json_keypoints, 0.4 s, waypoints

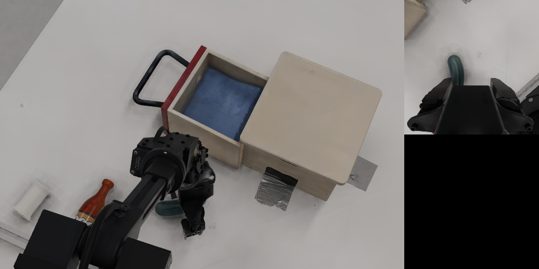R 194 20 48, -13 -8 -99, -70 -70 15, 51. Camera -9 -109 867, 35 18 -92, 45 -89 0
{"arm": {"points": [210.0, 29.7, 166.1, 218.8, 44.4, 42.2, 169.3, -5.1, 53.0]}}

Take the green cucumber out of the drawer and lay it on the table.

{"arm": {"points": [212.5, 31.6, 207.2, 232.6, 49.2, 84.8, 181.8, -1.1, 90.3]}}
